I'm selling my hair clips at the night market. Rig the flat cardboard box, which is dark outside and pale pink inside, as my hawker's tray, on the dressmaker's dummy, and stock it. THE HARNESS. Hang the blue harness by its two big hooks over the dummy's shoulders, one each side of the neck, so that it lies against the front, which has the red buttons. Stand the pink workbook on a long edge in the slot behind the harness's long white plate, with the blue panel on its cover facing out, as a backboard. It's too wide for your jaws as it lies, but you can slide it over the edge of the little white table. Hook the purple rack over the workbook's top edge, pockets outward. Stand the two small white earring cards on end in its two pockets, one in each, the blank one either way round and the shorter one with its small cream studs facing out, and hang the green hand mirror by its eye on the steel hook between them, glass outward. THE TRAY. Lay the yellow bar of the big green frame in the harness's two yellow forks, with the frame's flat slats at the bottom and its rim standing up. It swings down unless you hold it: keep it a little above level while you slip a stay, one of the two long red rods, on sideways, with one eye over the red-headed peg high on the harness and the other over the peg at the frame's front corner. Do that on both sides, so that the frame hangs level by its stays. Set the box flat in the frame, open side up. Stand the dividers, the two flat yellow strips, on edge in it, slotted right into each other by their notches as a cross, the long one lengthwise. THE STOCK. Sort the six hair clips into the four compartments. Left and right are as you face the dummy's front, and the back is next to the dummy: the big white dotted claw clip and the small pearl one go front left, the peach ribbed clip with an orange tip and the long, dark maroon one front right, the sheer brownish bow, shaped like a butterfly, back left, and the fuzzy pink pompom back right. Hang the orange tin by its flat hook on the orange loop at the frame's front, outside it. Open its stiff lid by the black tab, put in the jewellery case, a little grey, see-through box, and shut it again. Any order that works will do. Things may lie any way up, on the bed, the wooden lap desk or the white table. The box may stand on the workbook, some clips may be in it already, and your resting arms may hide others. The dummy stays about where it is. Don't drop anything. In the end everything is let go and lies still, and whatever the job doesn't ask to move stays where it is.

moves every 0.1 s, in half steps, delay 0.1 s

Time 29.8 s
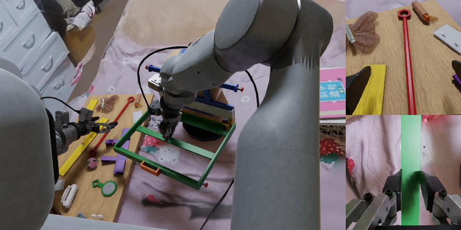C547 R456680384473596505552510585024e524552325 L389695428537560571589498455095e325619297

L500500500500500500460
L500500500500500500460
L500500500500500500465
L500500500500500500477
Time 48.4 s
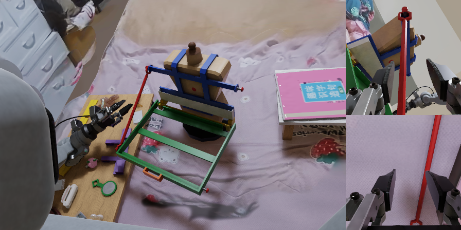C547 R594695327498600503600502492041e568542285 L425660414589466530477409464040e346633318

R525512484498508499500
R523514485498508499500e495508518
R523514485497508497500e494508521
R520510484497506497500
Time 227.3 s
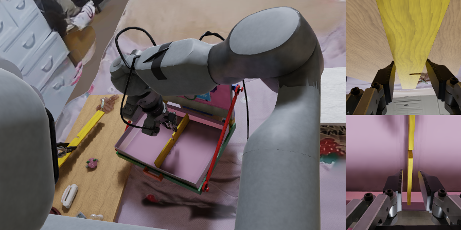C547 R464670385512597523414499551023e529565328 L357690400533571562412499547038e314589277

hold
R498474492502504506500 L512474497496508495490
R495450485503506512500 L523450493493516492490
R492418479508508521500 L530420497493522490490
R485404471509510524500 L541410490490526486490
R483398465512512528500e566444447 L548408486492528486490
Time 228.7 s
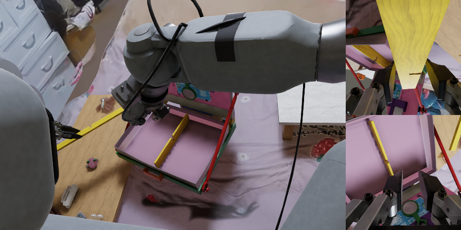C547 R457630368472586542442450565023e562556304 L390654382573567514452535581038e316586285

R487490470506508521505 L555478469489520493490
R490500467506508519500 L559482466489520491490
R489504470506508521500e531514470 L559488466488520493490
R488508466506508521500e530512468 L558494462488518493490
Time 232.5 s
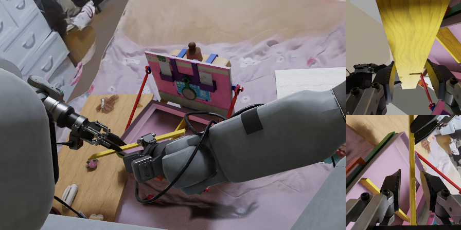C547 R444647357449557564488421560028e565562304 L431649358579551465496561579038e330572316

R496508514
R494508514e470470513
R493510512e465462515
R501506512
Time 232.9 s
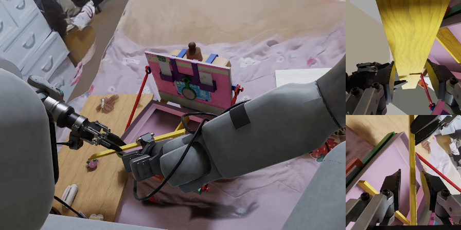C547 R442648359449557564488421560028e560557307 L431649358579551465496561579038e330572316

R502502508499500498472
R501500504500500500472e492488500
R499498504502500499483e492490502
R501502502500500500495
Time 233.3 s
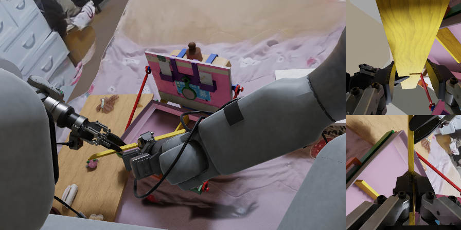C547 R442649360449557565487421560006e558554307 L431650358579551465496561579038e330572316

R500500500500500500495
R500500500500500500494
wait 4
L500498500500500500520
L500498500500500500520
L500498500500500500518
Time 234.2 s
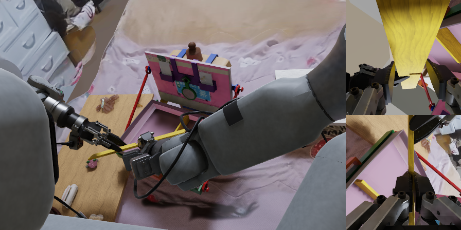C547 R442649360450557565487421560006e557553307 L431650358579551465496561579045e330572316

L500500500500500500506
hold
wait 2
L482488510
L461474518
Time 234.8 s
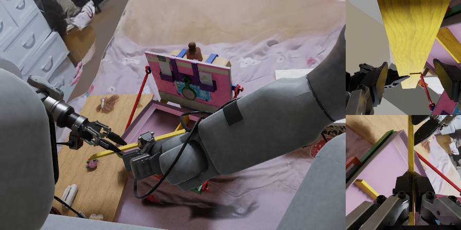C547 R442649360450557565487421560006e557553307 L431649358579551464497561579057e329572316

R506504507492506502494e483472499 L450462527
R512506511487510504494e480464496 L449456525503496503500
R514500519492508500494 L462466520503496503500
R516504520488512501494 L470458513507492508500e485478465
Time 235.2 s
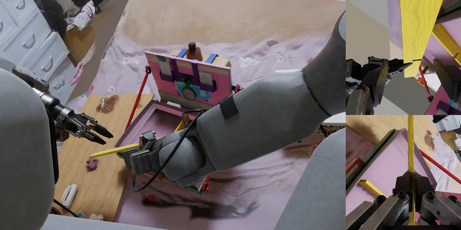C547 R443650360451561563491425566006e555550307 L422641362578551465495561579057e327571312

R519506522481516506494 L469448509510488514500e478474446
R517502522483514507494e491474490 L475444507514490511500
R520504525481518506494e485470492 L468452505514486513500
R528508531476522505494 L459454508517478516500
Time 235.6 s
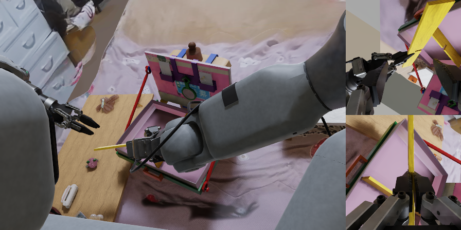C547 R447652363455567558501435576006e555548306 L415632365576560475483554582057e323568302

R529508535473522508494 L461452509518476511500e466534420
R527508536471522509494e498490494 L464458506517476508500e480496425
R527508536471524509494e491486498 L468490503512480507500
R530506537475524507494 L468512503510482505500
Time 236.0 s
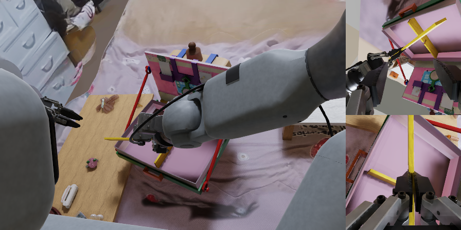C547 R452655367459577549517454587006e555546304 L407624367573568495466544583057e318571289

R531508535473524508494 L481514499505490503500
R529510533471524509494 L497506497e505466490
R528508538473524508494e483488507 Le512442499
R527508534475522505494e476482509 L495508497
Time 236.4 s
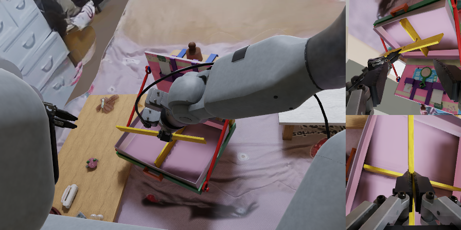C547 R457657372461584538534475591006e555546305 L404625368573568502460540582057e317568282

R523504527486514502494 L499508496
R520502525488512503494 L499504498e513456502
R517506516483512505494e481488506 L499504498e520440503
R519508522484514503494e473482508 L495510497
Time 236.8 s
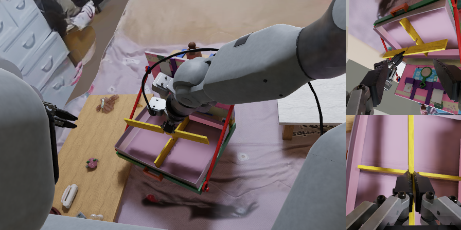C547 R461659376461588528545491589006e552545306 L404625368573568502460540583057e319560282

R516502520492510500494 L497510497
R513504515496506501494 L499504498e518456505
R511510507494506502494e481488506 L499504498e525442507
R510514505492506500494e475486507 L495510497
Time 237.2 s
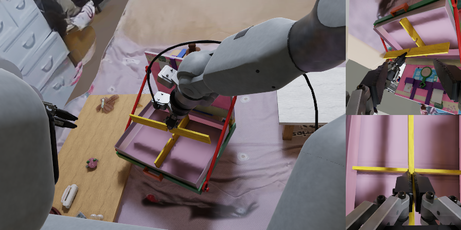C547 R463660378461589525550497586006e549543308 L404625368573568502460540583057e322553283

R512512511494504500494 L497510497
R508504512 L499504498e516468506
R506504505 L499504498e516468506
Re490492501 L495508497
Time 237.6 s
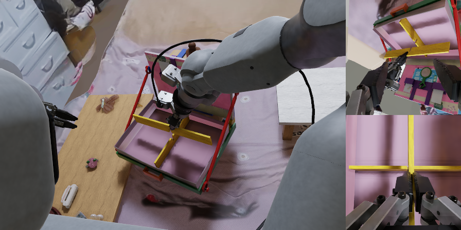C547 R464662379462589524552500586006e547542309 L404625368573568502460540582057e324548284

Re490490501 L499506496
hold
hold
hold
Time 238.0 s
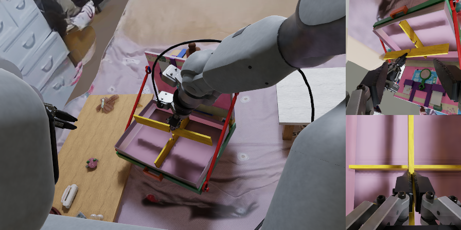C547 R464662379462589523552500586006e546542309 L404626367572569502460540582057e325546284

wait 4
R499504502
R497508505
R499516502
R501522502
R499524502501502502494
R497522503
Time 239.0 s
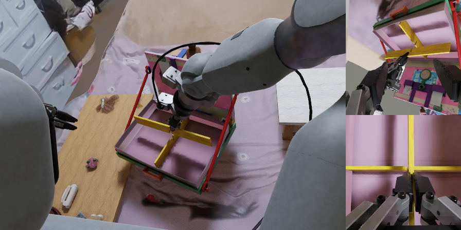C547 R463664380461589524552500586006e545543310 L404626367572569502460540582057e325546284

R496522501502500506494
R496520501505500509494
R504524499504502507494
R502524493
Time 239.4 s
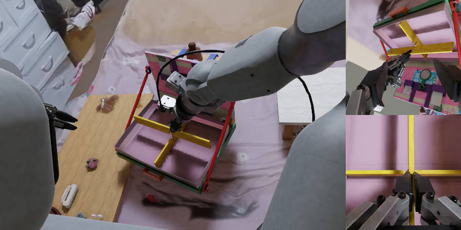C547 R463668381457586527552499585006e547547312 L404626367572569502460540582057e325546284

R502524493
R503524495
R503526495
R501524498
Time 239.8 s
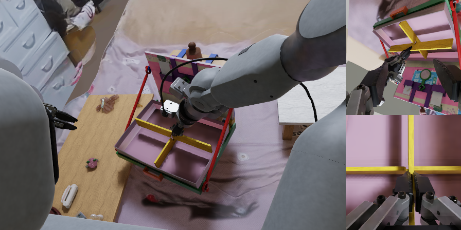C547 R463672381457586527552500585006e548549312 L404626367572569502460540582057e325546284

R500522500
R500520500
R502516499
R502516499
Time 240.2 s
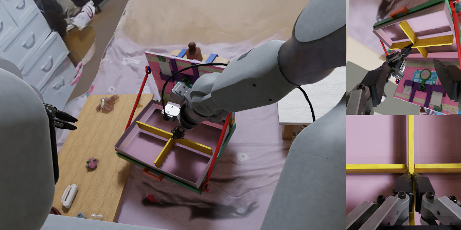C547 R463676380457586527552500585006e547551314 L404626367572569502460540582057e325546284

R500518500
R500516500
R502510499
R502506499e508510500
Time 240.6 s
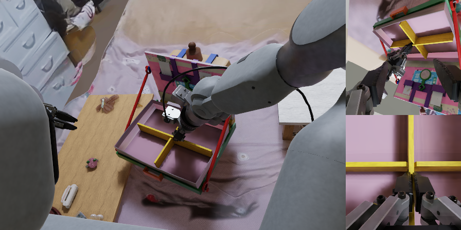C547 R463678380457586527552500585006e547553315 L404626367572569502460540582057e325546284

R502504499
hold
hold
hold
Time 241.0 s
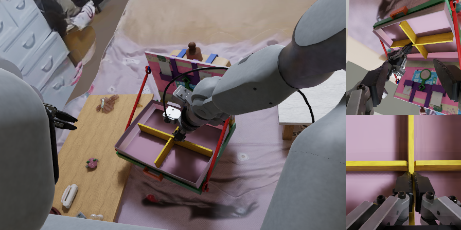C547 R463678380457586527552500585006e548553315 L404626367572569502460540582057e325546284

hold
R500502500501500502514 L492514523499492502500
R500500500501500502512 L486530544500482506500
R499500498500500500510 L483538555500478508492e518480526
L484540557498478509492e524472532
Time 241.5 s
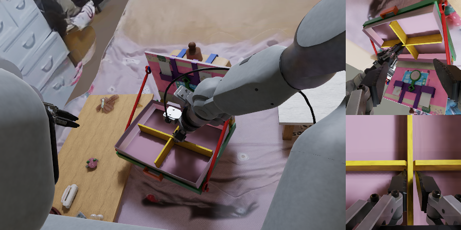C547 R463678381456586527553500585016e548554315 L403630373570571508452539578056e326546286

L479542554499478511495
R507484494 L480540554498478509500
R515468487 L483538555498478509500e523482537
R519460488 L484540557500478508500e530476539
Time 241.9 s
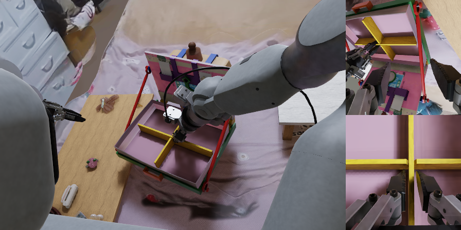C547 R464676380457586527552500585017e549552313 L399638385563575519437536569050e329543292

R527460477 L479542556499478511491
R534458467 L479544556499478511491
R535460464 L483538555501478510494
R538464460 L484536553500480508500e530490543
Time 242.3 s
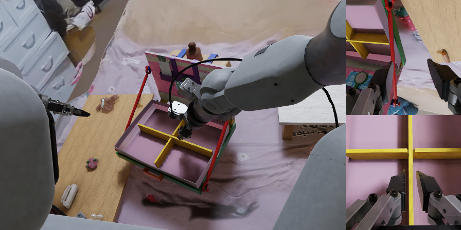C547 R470668375457586527553500585017e555547305 L395646397554579529424531557042e334541300

R543466454 L486536550498480509500e535488548
R546466451 L480540554499480511500
R530476466 L489528534500488506500
R535480471 L490526536500486506492
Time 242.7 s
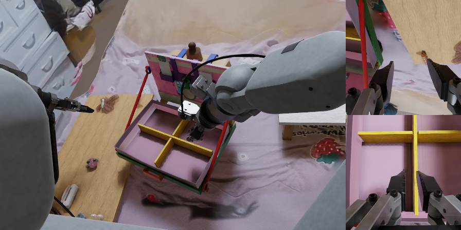C547 R478661367457586527553500585017e562542294 L392653407544582536415526546042e339540308

R550478464 L486530550500480506492
R560474462e545498426 L485536555500480508494
R538482472e529500450 L487524535500488506500e527500534
R540488480 L492524536500488506500e529502533
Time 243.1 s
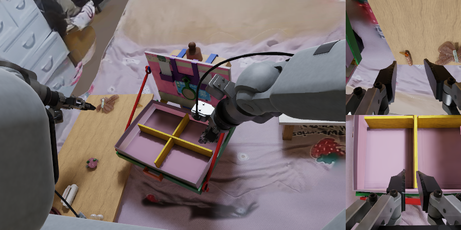C547 R487657361457586527552499585017e569541282 L389659416535584541409522534034e343542315

R558492477 L483532549500480508500
R570492477 L484540553500480508500
R545494484 L490524536501488504500
R546500493 L490524538500486506500
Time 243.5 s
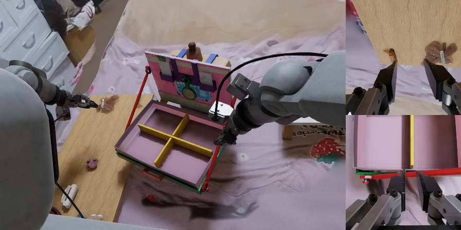C547 R499655356457586527552500585017e575543271 L386666425526586545404517522034e350544324

R561508494 L484530551500480508500
R575510501 L487536556500480508500
R551506502 L488526537500488506500
R551512510 L490524538502488506500
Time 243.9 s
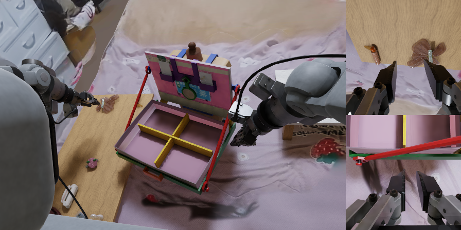C547 R509657355456586527552500585017e577545266 L383672433516587547401512510034e355547331

R560520512 L486530550502480506500
R572528516 L487538554500480508500
R549522511 L490524538500488506500
R546524514 L490522538502488506500
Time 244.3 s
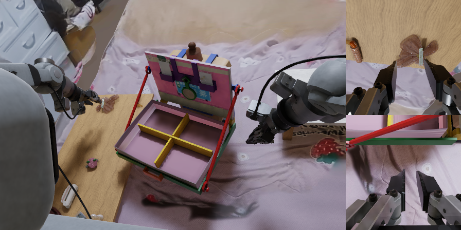C547 R521661358457586527552499585017e579547266 L380678442505587548400507497034e363553338

R546528515 L485524542502484506500
R549530517 L491526540500486506500
R539524513 L491520534499488504500
R526516509 L495512525501492502500
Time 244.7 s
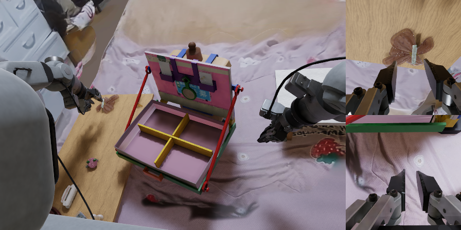C547 R529665361456586527552500585017e580550268 L378683450496588548401503487034e368558343

R521514506 L494510521501494502500
R519512507 L495510518501494504500
R517512508 L499510517501494502500
R514510506 L498508515501496502500
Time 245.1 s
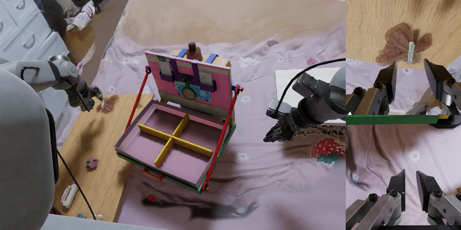C547 R533667362456586527552500585017e580551270 L377685452493587548401501483034e371562346

R512510505 L496506514501496502500
R512508507 L498506513500496500500
R512508505 L498508513500496500500
R509508503 L497506511
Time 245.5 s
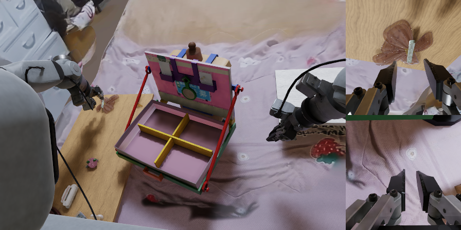C547 R535669364457586527553500585017e580552271 L376686455490587548402500480034e373564347

R504504501 L502502506
hold
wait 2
L497520511501502502500
L494540521
